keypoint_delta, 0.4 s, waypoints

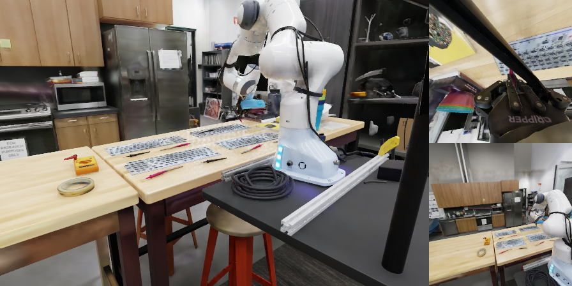R 151 297 1523, -15 86 48, -94 2 -33, 10. Camera 358, 0 29 96, 100 1 0

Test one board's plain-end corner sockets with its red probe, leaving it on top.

R462489505534522444550521467
